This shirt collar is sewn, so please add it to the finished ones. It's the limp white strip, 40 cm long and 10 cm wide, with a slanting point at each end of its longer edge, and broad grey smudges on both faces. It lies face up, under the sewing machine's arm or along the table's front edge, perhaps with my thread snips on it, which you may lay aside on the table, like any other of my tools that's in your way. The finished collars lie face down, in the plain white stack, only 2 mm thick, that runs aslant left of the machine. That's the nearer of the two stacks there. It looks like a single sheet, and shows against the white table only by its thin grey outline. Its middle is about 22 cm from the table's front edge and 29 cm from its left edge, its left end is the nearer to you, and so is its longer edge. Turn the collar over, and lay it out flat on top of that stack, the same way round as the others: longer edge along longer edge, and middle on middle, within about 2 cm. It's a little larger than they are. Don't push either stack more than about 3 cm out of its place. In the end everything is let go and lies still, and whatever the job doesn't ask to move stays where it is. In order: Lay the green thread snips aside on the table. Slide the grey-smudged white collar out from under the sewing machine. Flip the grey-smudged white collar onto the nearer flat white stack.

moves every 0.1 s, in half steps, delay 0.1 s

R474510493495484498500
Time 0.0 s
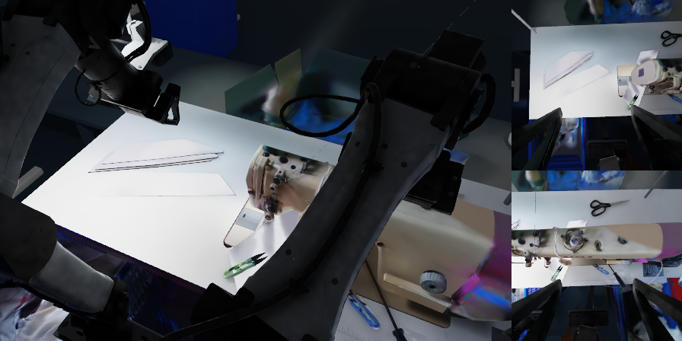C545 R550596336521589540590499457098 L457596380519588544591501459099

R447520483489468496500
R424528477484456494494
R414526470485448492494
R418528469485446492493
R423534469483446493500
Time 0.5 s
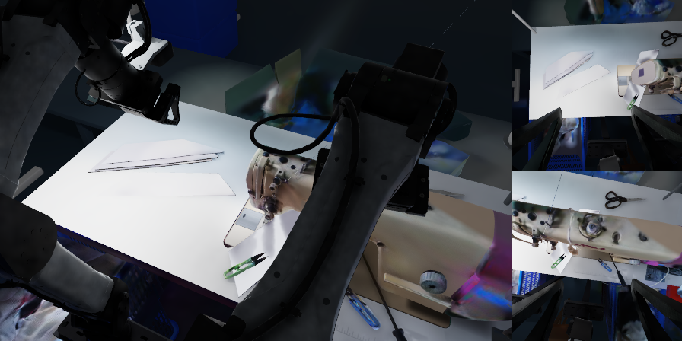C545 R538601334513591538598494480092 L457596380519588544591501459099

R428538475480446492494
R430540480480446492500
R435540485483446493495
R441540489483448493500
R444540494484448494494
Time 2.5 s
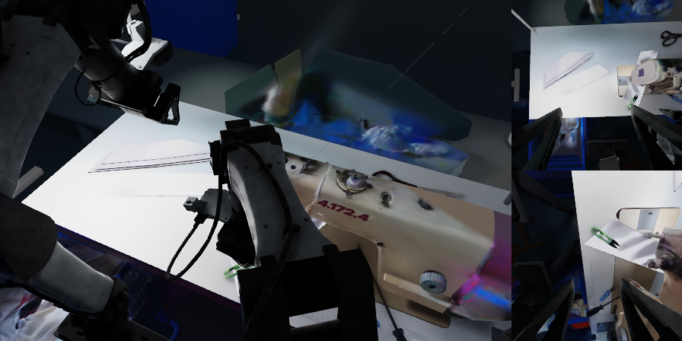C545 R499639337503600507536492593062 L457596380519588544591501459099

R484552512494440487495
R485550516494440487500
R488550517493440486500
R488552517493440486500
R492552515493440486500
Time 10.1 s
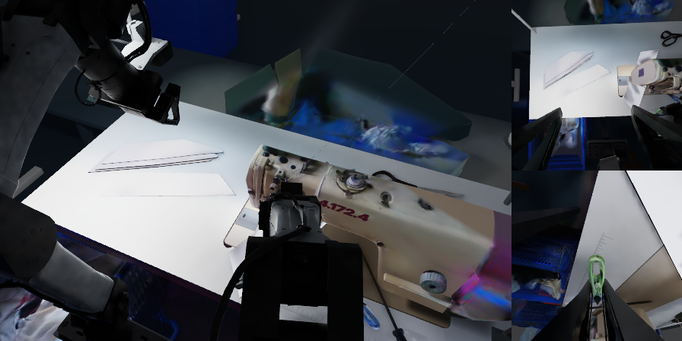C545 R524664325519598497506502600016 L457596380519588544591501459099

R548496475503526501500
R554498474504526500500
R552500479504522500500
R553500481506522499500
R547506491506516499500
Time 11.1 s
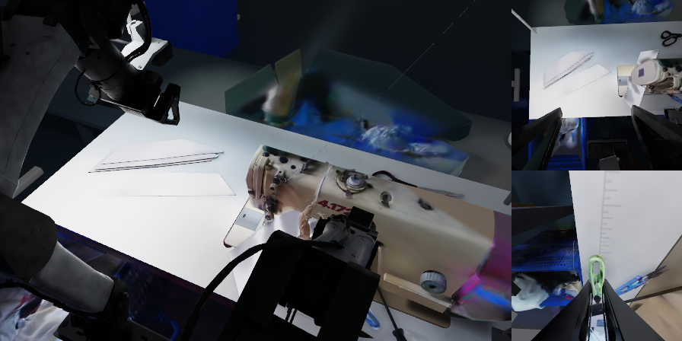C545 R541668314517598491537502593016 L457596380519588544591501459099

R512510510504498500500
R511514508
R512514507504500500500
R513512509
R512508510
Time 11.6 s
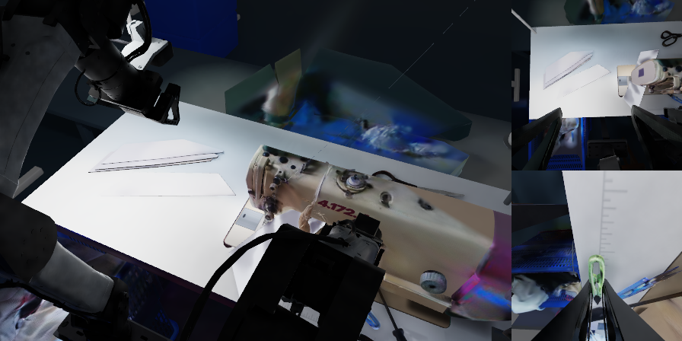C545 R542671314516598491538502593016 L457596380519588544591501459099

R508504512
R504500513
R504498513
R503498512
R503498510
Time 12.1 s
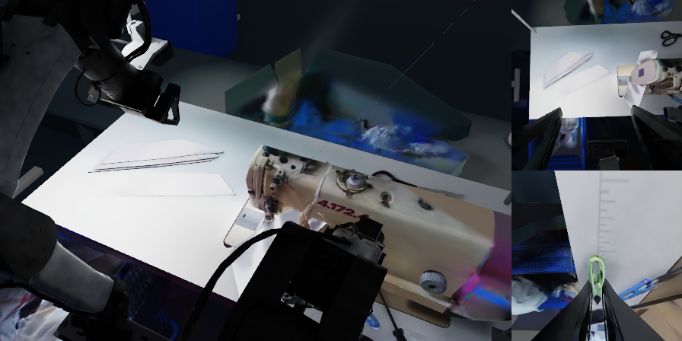C545 R543672314517598492537501593016 L457596380519588544591501459099

R502496508
R502496508
R501496506
R503496505
R503496505
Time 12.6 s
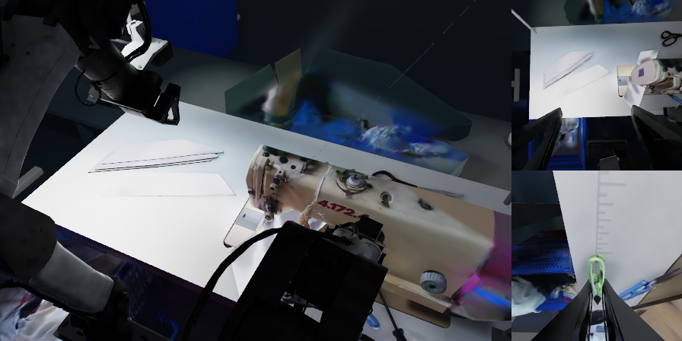C545 R543672314516598493537501593016 L457596380519588544591501459099

R503496505
hold
hold
hold
hold
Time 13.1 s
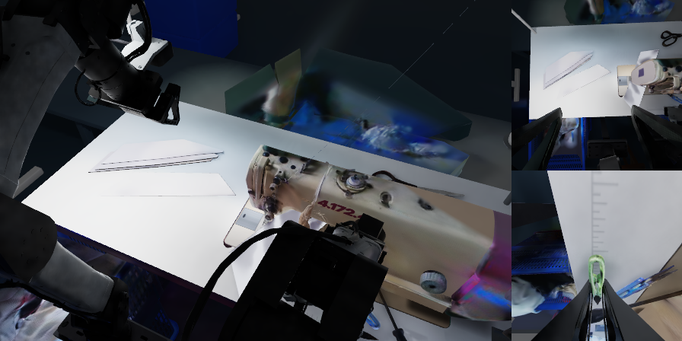C545 R544672315517598493537500593016 L457596380519588544591501459099

R499500498500502500526
R499500498498502501526
R499500498498502501517
hold
R498502496
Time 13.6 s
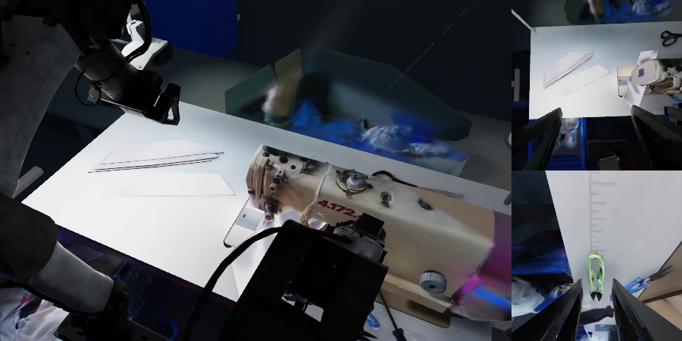C545 R544671315517598494537500593042 L457596380519588544591501459099

R498502496
R478472504498490501500
R460444513500478500500
R437442526500464500500
R423454529501456502500
R415480521495454504506
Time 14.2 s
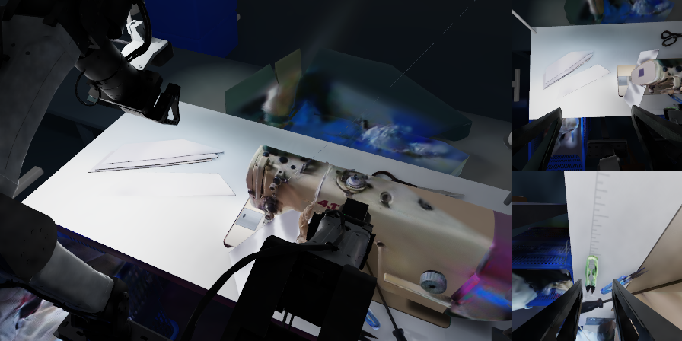C545 R536664321518598498521498598042 L457596380519588544591501459099

R416490519495454504506
R421490525500454504506
R424490530502454504500
R425492534503452505500
R426494536501450506500
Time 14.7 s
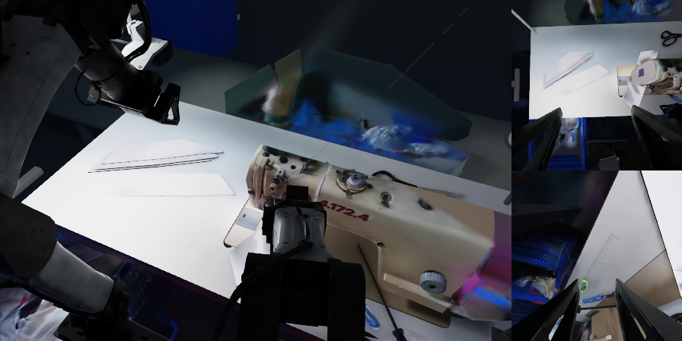C545 R520663326516599502487500599050 L457596380519588544591501459099

R429500537498450505500
R431504540498448505500
R452504530500462504500
R460506533503464505500
R463506534503466505500
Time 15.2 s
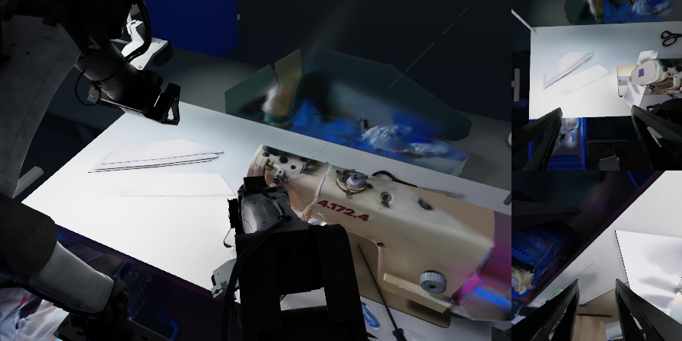C545 R509663331513599503462502592050 L457596380519588544591501459099

R458506538503462505500
R467504532504470505500
R473504527504474505500
R476504525504476503500
R476506525502478504500
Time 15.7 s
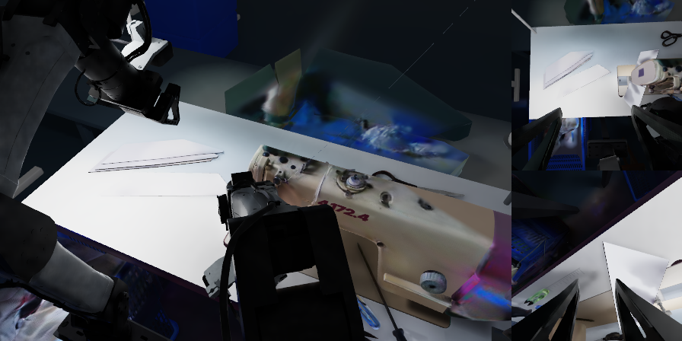C545 R504665335511599504448502585050 L457596380519588544591501459099

R476506525502478504500
R477504522504480503500
R477504522504480503500
R478504519504480503500
R482504518502484504500
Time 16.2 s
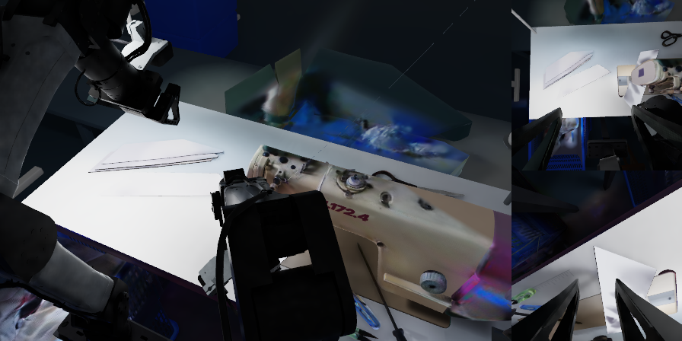C545 R501666338509599504440502580050 L457596380519588544591501459099

R486502513502488504500
R490500512504490503500
R491500509504492503500
R493500508504492503500
R492500506504494503500
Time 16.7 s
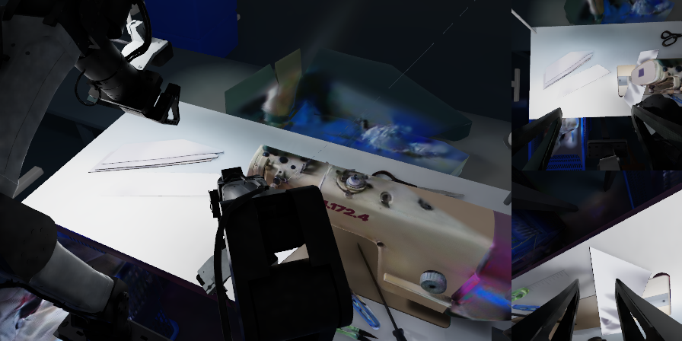C545 R500666339508600504437502578050 L457596380519588544591501459099

R494500505503494501500
R495500504
hold
hold
hold
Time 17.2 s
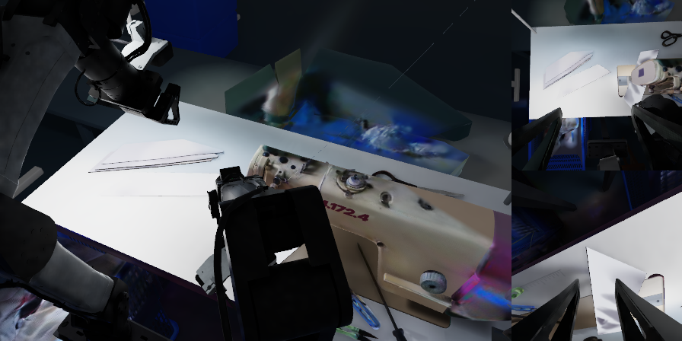C545 R499666340508600506435501576050 L457596380519588544591501459099

hold
R501514497499500503500
R500526496497500504500
R499530494495500504500
R501534488495500503500
R502530490
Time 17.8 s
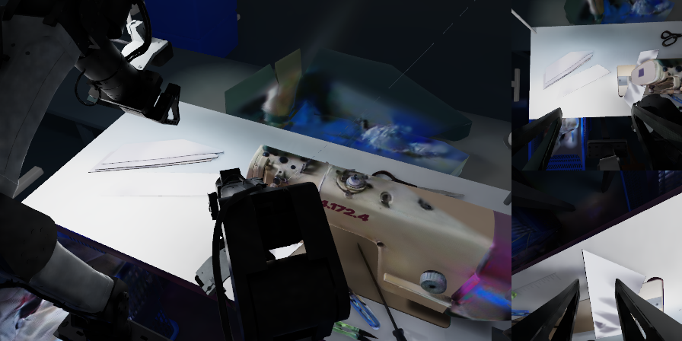C545 R498668340506600506434499576050 L457596380519588544591501459099

R505528491
R505528491
R505528491
R505528491
R505522491
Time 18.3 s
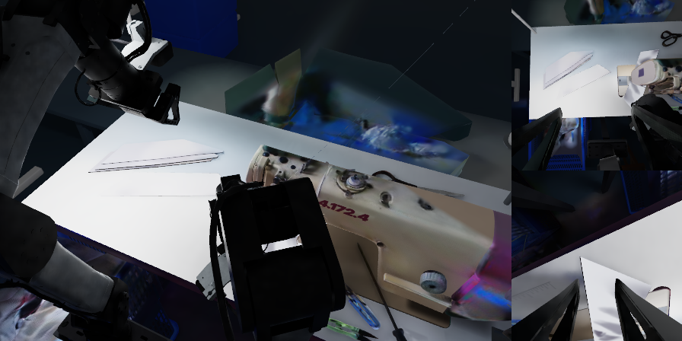C545 R498672340505600506434499575050 L457596380519588544591501459099

R506520488
R507520488
R506520486493502499500
R506520486493502499500
R506520486495502498500
R506520486
R506520486495502498500
R506520486495502498500
R506520486493502499500
R506520486495502498500
R506520486495502498500
R506520486495502498500
R506520486493502499500
R506520486493502499460
R506518486495502498460
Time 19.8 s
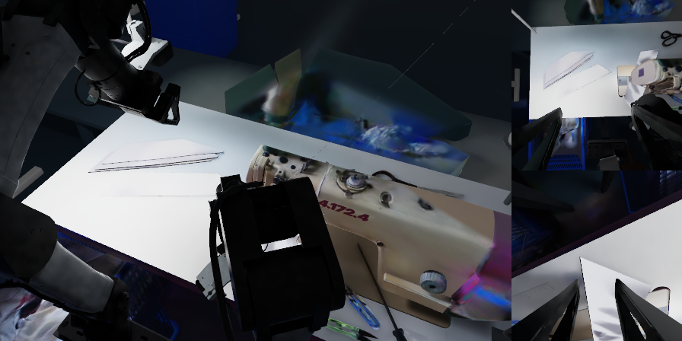C545 R497672342504600508434497575034 L457596380519588544591501459099

R510520480492502497467
R508520480492502497488
R505520482493502499493
R505520482493502499493
R505520482493502499493
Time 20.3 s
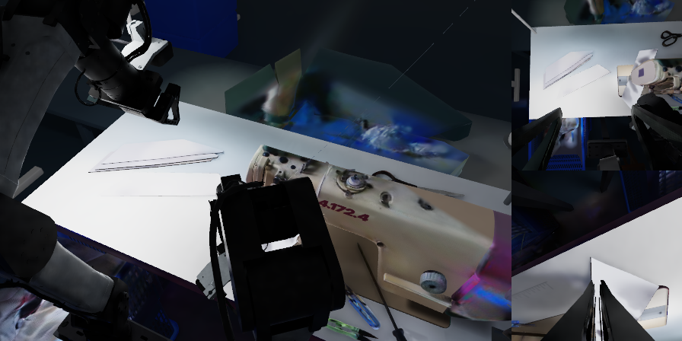C545 R498672341505600507434498575008 L457596380519588544591501459099

R505518482493502499493
R505520482493502499493
R505520482493502499493
R505520482493502499493
R505518482493502499493
R505518482493502499493
R505520482493502499493
R505520482493502499493
R505518482493502499493
R505518482493502499493
R505518482493502499493
R505518482493502499493
R505520482493502499493
R488502475493504499493
R472484469493508499493
R448484465493520499493
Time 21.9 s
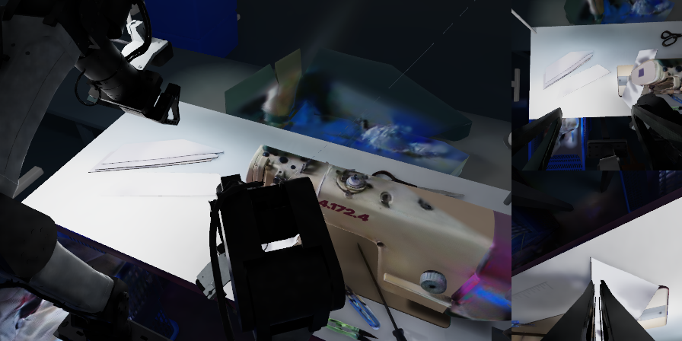C545 R497672341506600507434498575008 L457596380519588544591501459099

R427484460494532501493
R422484473496544502493
R422484491496554502493
R421486512498558501493
R417486520500560500493
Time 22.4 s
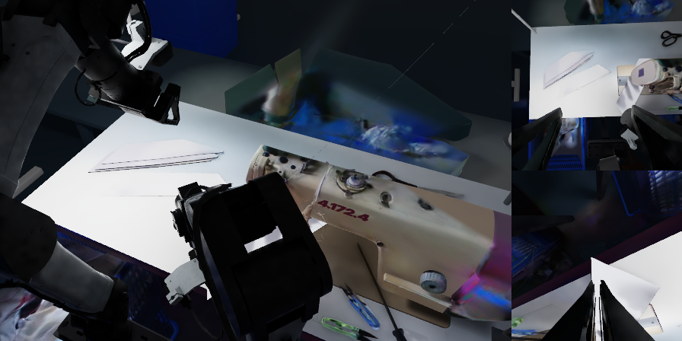C545 R482672337507600503447501585008 L457596380519588544591501459099

R417486525501560502493
R420486528500560500493
R423486533498558501493
R422486536498558501493
R426488536498556501493
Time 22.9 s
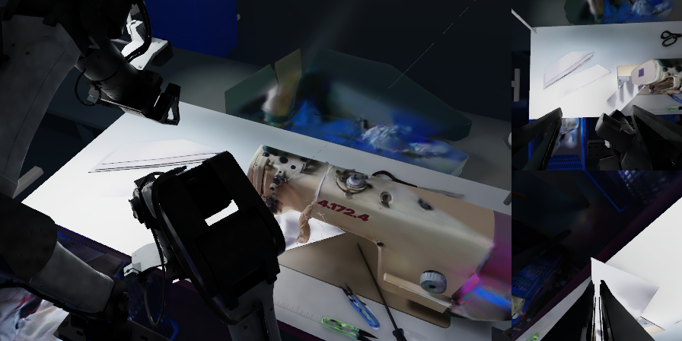C545 R466672344508600503472500596008 L457596380519588544591501459099

R428488535498556501493
R433488532498554501493
R437488531498554501493
R442490528498554501493
R450490524496552500493
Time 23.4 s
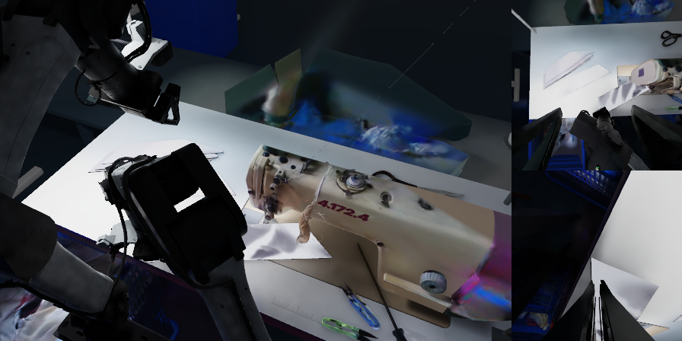C545 R451672354508600501504498600008 L457596380519588544591501459099

R465492515496540500493
R469492510496536500493
R472494507498534501493
R469494510498532501493
R477494507498526501493
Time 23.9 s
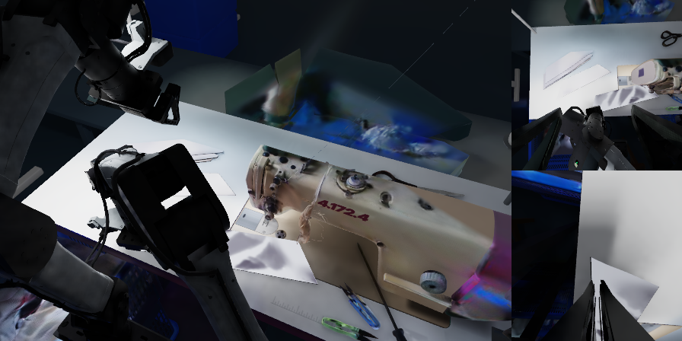C545 R445672358508600499523499597008 L457596380519588544591501459099

R479496508498524501493
R481498507498522501493
R479500508498522501493
R479500508500522500493
R479502508500522500493
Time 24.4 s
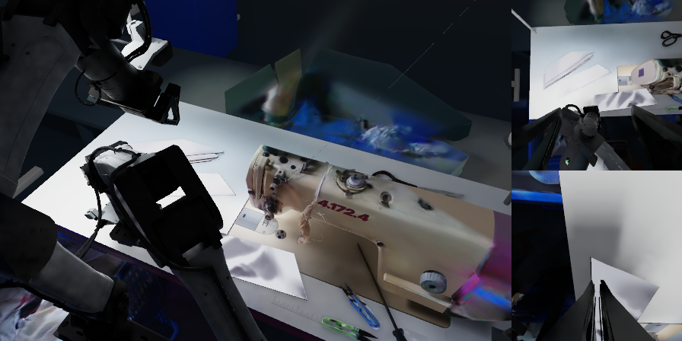C545 R442672360508600498534499594008 L457596380519588544591501459099

R483504506500518500493
R487504502500514500493
R491502500498510501493
R493502499498506501493
R491502500
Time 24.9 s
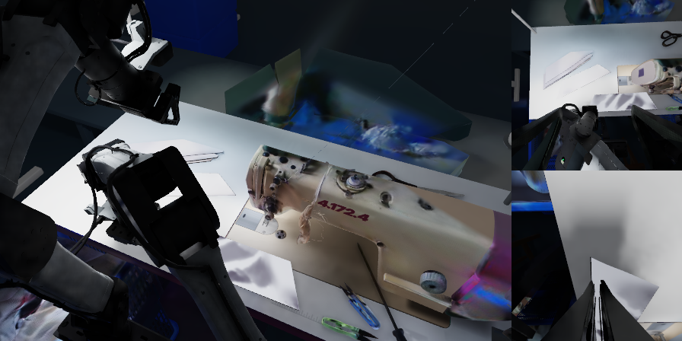C545 R441672361508600497541499591008 L457596380519588544591501459099

R493502499
R493502499
R495504498
R495504498
R496502497
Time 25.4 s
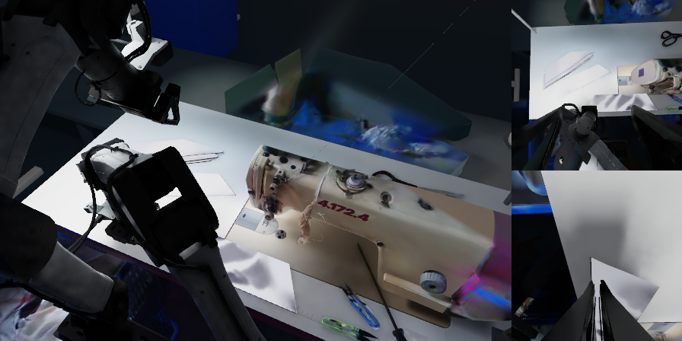C545 R440672361508600497542499591008 L457596380519588544591501459099

R497502499
R497502499
R497502499
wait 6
R499502498500500500523
R499502498500500500523
R499502498500500500518
R506502504
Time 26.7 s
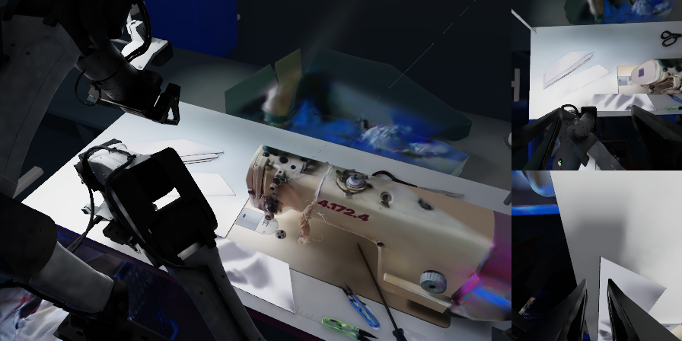C545 R439672360507600496542500591030 L457596380519588544591501459099

R508502503
R508502503
R526482494502506499500
R547460486503510501500
R557448479503512501500
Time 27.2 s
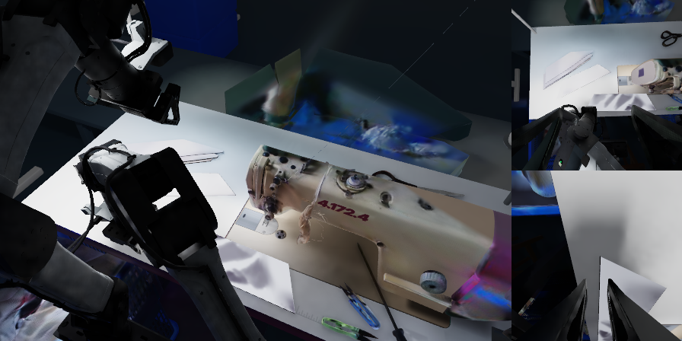C545 R439672360506600497542500591030 L457596380519588544591501459099

R575446470500516500500
R582442471504520503500
R583440473507522505500
R580438477513522509500
R574440482516522510500
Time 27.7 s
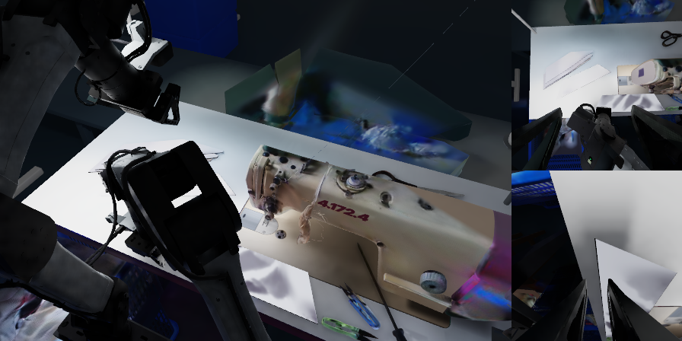C545 R456670350510599491551503586030 L457596380519588544591501459099

R571444481517522512500
R570446484516522510500
R572450483516522510500
R572452483515522508500
R574452479515522508500 L513512485496510502500
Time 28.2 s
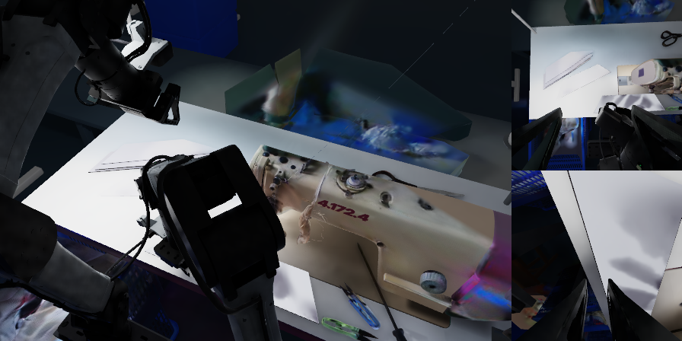C545 R472667343506600493562502578030 L457596380519588544591501459099

R574450479515522508500 L524522471493520503500
R574452478515520508500 L533532457491528504500
R575450477515520508500 L536536451489534505492
R576450474515518508500 L538536446489536505492
R575448472514516506500 L539536448488536503495
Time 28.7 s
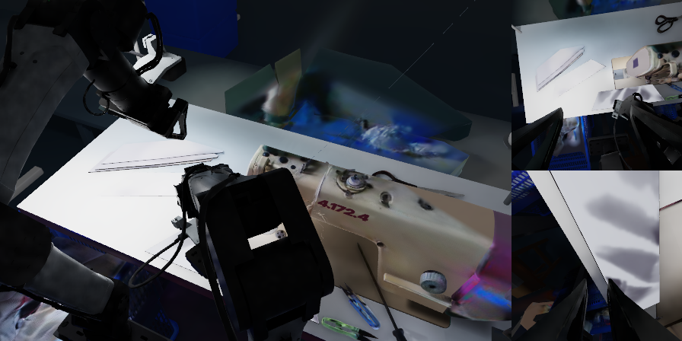C545 R488663337503600496574501567030 L463601374522590537584502446092

R575446470514514506500 L538540446487536506495
R576448465512512506500 L538540446487536506495
R578450460509512505500 L536540447489536505500
R578450455508510503500 L535540448489534505495
R577448452508510503500 L535540449490534507495
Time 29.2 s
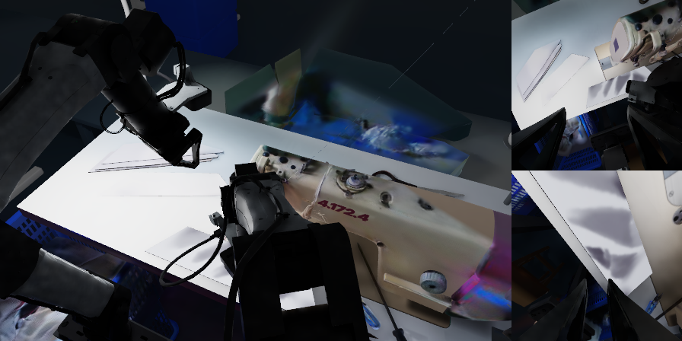C545 R504657332499600502583500556030 L470609365524594525570500429085

R574450451506508504500 L539540452492534506500
R573450449506510504500 L539540457493534508495
R572452447506508504500 L535542458495534507495
R570452446506508504500 L534540461495534507500
R568452447508506503500 L535544463495532509495
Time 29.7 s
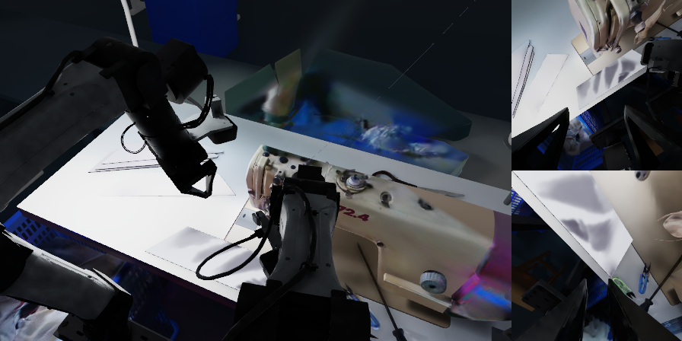C545 R519651326497600505590500544030 L478617356524596514554499416079

R568450452508506503500 L535544463496532511495
R566446457509506500500 L536548465496532511500
R568442462513506498500 L534552466495532513495
R567444463513506498500 L535556467496532515495
R566446461511506499500 L533554468496532515500
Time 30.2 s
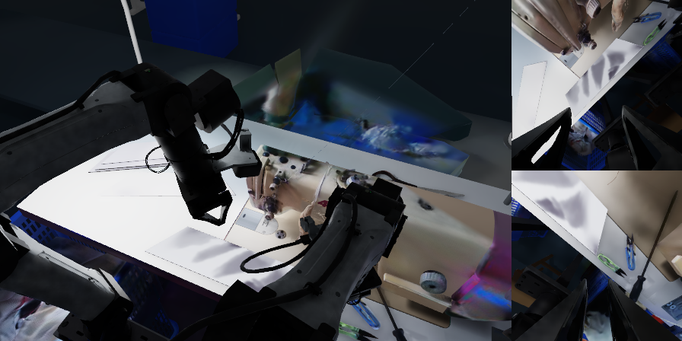C545 R535646318496600508595502531030 L486625348521598506535498406072

R565448464511506499500 L533556468498532514495
R565448464509508500500 L532556469498532514495
R563448465510508497500 L533556468500532513500
R563446465510510497500 L533558471500532513500
R563446465510510497500 L533560473500532513500
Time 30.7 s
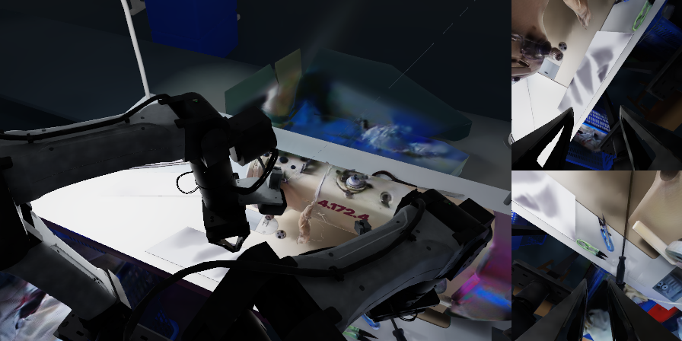C545 R553640310496599513599502517030 L495636340513599500511498401066

R561446466508512498500 L532560474500532513500
R562446468508514498500 L531560476502534513492
R560446469508514498500 L531562476502534513492
R559446467508516498500 L530562479503534512495
R533454477505510497500 L532568478503536512495
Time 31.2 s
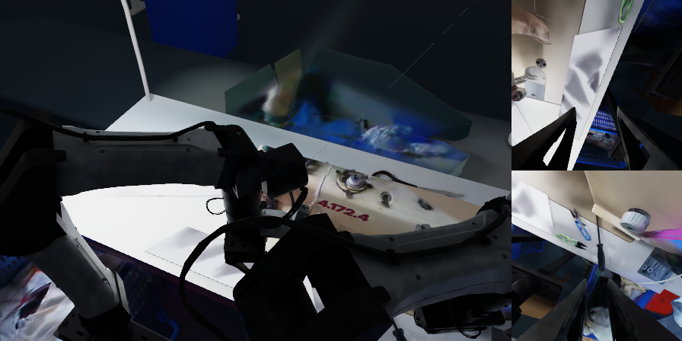C545 R570634304498598517600502503030 L502647334507600498490499400059

R505464487 L528570480503538512495
R484470494 L524566482503534512500
R480470496 L513546489503524510500
R483470497 L508538494502520508500
R486470498503496496500 L504534494502520508500
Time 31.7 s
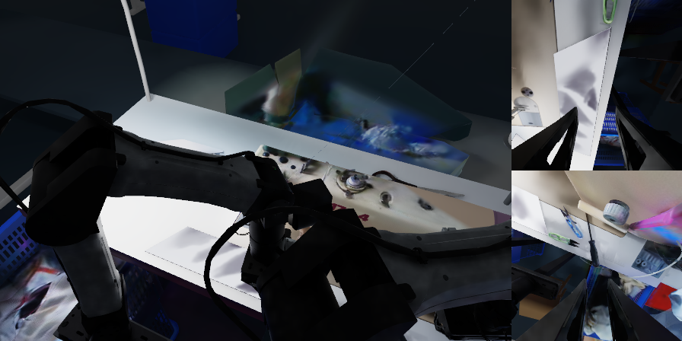C545 R572633302497598518600503500030 L509657331503600499472500404055

R488470499504498494500 L503536492502520508500
R493476499504498494500 L499536489500518509500
R495484498 L497530490500514509500
R497494499 L494528492500512509500
L492528493500512509500
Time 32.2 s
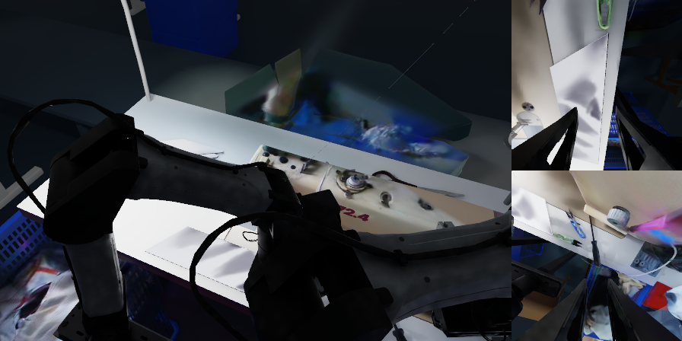C545 R570629302499598519600500502030 L512662330503600499464500407055

R503504501 L492526493500512509500
R503504501 L492528493501512511500
R503504501 L488524493501510511500
R503502501 L486518494500508509500
R503504501 L485512496500504509500
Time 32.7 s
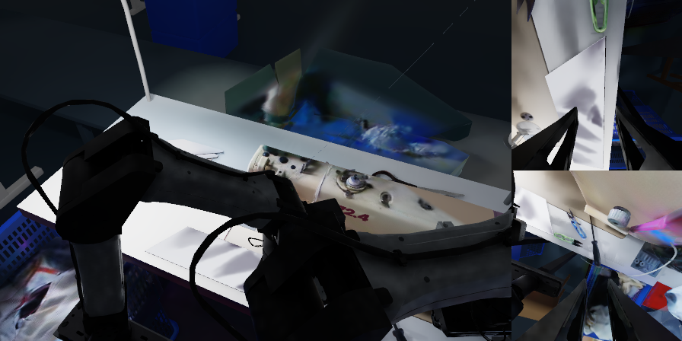C545 R570629302499598519600500502030 L513665330502600500460501408055

R503502501 L482510495500504509500
R503502501 L480510496498504510500
R503502501 L480510496498502510500
R503502501 L482510495498502510500
L482508495497502508500
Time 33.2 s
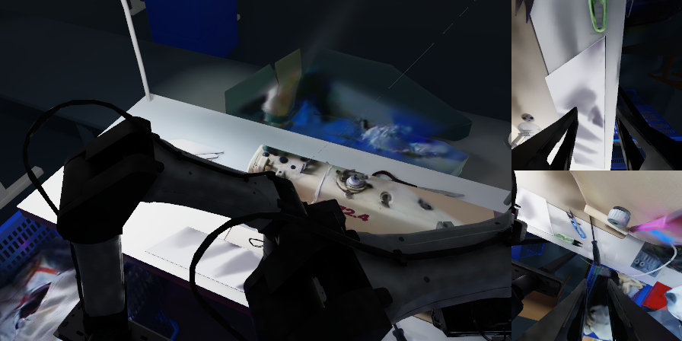C545 R570629302499598519600500502030 L513665330501600500458501409055

L487506495498500505500
L492502497
hold
hold
hold
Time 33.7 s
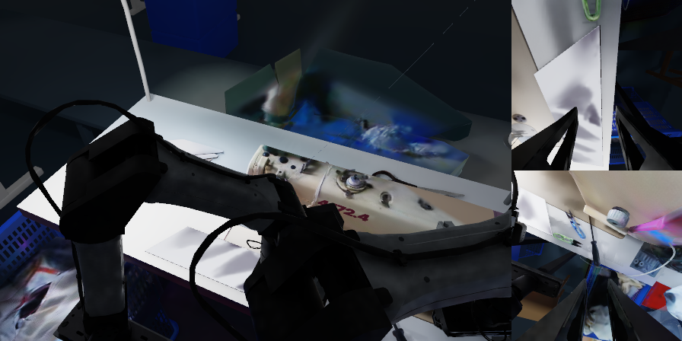C545 R571629302500598519600500502030 L511666329498600499458499409055

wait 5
L521504492
L539510483
L556514477
L563512478501496497500
L553506485502494495500
L540512492502494495500
L530518497500496496500
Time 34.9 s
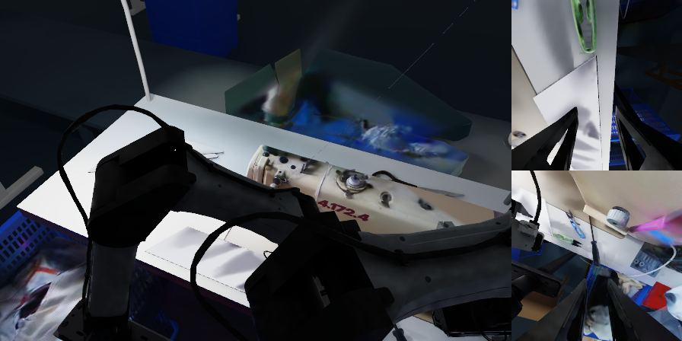C545 R571630302499598519600500502030 L518670325497600499458498409055

L525516501
L523516502
L523512502501498493500
L521514501502498495500
L516520501
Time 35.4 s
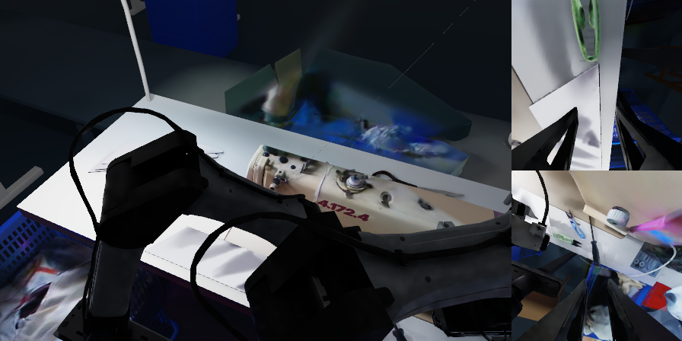C545 R571630302499598519600500502030 L519673325497600499458498409055

L512522501
L510524502
L507524501
L507522501
L507524501
L507522501
L507522501
L506522499
L507522501
L507522501
L506522499
L507522501
L507522501
L506522499
L506522499
L507522501499500498460
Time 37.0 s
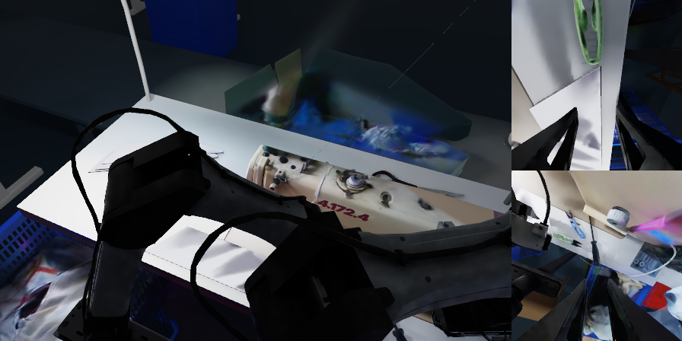C545 R571630302499598519600500502030 L520673325497600500459499409054

L507522501499500498460
L502522495496500500465
L496522495497500504484
L499522498499500503492
L497522499499500503492
